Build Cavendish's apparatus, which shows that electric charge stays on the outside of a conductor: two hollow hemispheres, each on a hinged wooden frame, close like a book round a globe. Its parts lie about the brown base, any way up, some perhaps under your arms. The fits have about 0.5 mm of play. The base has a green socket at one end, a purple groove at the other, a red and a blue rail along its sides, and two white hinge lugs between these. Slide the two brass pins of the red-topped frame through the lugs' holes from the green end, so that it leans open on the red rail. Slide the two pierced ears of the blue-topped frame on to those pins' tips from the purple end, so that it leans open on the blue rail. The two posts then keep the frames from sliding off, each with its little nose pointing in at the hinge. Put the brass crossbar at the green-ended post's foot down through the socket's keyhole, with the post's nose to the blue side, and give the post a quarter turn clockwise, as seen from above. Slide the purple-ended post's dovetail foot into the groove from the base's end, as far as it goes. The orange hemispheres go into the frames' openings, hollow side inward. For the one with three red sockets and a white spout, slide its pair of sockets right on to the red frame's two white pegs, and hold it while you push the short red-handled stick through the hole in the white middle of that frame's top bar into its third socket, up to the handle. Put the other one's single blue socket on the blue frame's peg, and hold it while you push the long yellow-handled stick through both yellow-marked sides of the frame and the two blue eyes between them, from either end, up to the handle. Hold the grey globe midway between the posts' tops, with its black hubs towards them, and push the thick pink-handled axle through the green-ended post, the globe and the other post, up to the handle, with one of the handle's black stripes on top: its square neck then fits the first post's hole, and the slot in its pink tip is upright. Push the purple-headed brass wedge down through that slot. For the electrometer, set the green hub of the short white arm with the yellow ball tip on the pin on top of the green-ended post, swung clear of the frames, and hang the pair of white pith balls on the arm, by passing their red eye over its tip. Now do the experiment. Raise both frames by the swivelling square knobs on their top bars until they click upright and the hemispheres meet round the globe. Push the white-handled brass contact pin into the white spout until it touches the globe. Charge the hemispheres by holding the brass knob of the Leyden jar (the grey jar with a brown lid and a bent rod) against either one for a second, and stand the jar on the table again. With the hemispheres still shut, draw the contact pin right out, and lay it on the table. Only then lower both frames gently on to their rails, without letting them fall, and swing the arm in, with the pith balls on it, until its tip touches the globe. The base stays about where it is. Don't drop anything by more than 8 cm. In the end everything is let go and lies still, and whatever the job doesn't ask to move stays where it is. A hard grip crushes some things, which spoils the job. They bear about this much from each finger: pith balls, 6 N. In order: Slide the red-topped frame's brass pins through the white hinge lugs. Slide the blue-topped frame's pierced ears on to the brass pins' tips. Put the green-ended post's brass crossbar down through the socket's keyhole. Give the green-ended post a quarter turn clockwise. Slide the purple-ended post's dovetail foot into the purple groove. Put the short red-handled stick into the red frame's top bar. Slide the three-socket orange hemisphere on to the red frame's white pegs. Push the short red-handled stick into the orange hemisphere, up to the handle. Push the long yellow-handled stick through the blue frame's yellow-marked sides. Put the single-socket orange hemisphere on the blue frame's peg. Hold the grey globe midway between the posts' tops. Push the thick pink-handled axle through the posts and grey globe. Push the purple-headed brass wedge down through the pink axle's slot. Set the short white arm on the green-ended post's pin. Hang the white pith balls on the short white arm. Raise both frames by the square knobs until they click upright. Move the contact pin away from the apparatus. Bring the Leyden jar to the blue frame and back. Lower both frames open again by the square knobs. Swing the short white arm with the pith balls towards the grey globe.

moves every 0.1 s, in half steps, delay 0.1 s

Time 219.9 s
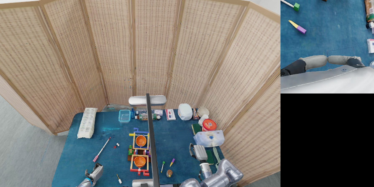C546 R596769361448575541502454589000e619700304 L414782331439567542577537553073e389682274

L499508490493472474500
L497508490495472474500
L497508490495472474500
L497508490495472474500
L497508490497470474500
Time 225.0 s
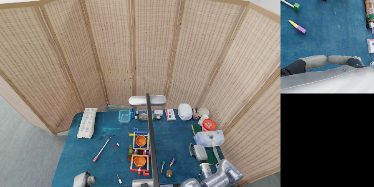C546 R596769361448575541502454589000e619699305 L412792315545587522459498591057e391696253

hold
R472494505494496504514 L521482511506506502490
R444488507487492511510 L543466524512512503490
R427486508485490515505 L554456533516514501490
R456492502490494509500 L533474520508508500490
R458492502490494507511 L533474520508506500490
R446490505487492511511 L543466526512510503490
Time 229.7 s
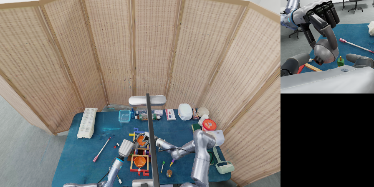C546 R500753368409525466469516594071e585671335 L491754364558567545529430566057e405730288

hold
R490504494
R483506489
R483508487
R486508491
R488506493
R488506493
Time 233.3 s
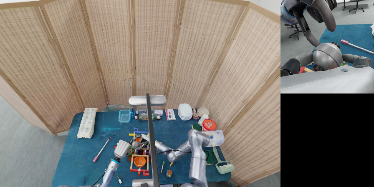C546 R494755365410525465469516594055e580674337 L485747360558567546529430566071e398723284

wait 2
R510510506508494496490 L475504513488496499496
R519522511514490491490 L449508525476492499500
R522526509512490491490 L445504527478492499500
R520524507512488491490 L447502527478492499491
R524526509517486489490 L440506531474492499492
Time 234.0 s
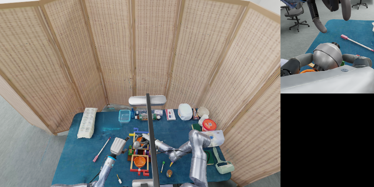C546 R497758367414533462462509592055e582676337 L475750365556574537524443578069e394714285

R522524509514488491490 L447502527478492497500
R520532507512488491490 L447502527480492499493
R522540509515488489490 L442506529476492499492
R520540507512490491490 L448502529478492501500
R510550503506494496490 L448502529478492501493
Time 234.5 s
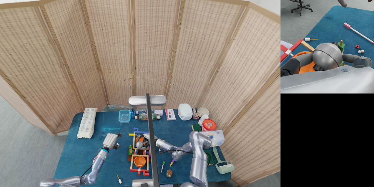C546 R503766370421546458454501589055e584682337 L460752372556579525516461591057e390697287

R502564500 L442504531476492499492
R502562496 L444504531480494501500
R500532496 L444506529478492501500
R498506500 L438512529474488501500
L447508525480488501500
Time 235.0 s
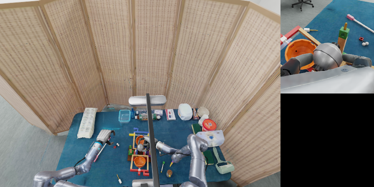C546 R503776370422546458453500588055e584691338 L445755379556582510506484599048e391681291

L449514517482484503492
L443526509480478503492
L456522506486484501500
L462528498488480503500
L456540492486470505500e522482541
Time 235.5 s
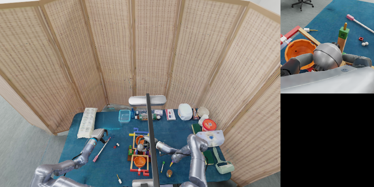C546 R503776370422546458453500588055e584691338 L433761380553585508487498599039e395675297

L457548482486464507493e522496547
L461550474489464511493
L472554469492464510500
L474554467492464510500
L474554467494464510500
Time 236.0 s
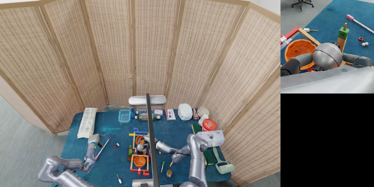C546 R503776370422546458453500588055e584691338 L424773374542589515459504591032e399680306

L476554469494464510500
L476556467492464510500
L472552469493464512500
L471552471493464512500
L473554471493464512500
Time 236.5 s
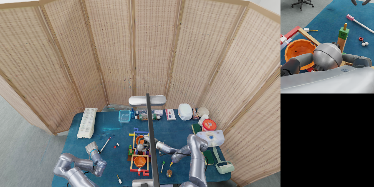C546 R503776370422546458453500588055e584691338 L415788364526594521429504570032e405697315

L487530485498478506500
L489526485498480504500
L481528485498476506500
L483534481496478506500
L492518494500488504500
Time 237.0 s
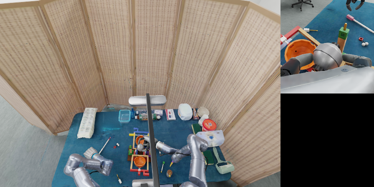C546 R503776370422546458453500588055e584691338 L411796360517596522417502556032e411708318

L494514494500490504500
L492516492498488504500
L492516492498488502500
L494512496498490502500
L496512494498492502500
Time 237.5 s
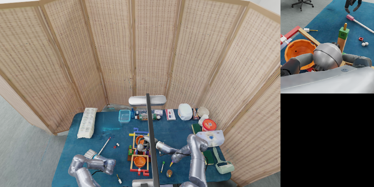C546 R503776370422546458453500588055e584691338 L409799358513597522412500548032e413712319

L496512494500492502500
L496510494500492502500
L494510496500492502500
L498506498
hold
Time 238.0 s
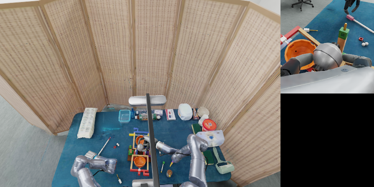C546 R503776370422546458453500588055e584691338 L407801357510597522410499543032e415715319

hold
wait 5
L502514504
L504530508
L504534508
L502530506
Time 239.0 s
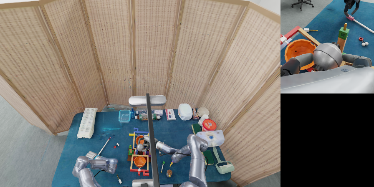C546 R503776370422546458453500588055e584691338 L408806358510597522409499542032e418718319

L502520504
L502514502
L500506502498500502470
L500502502498500502470
L502500502500500500488
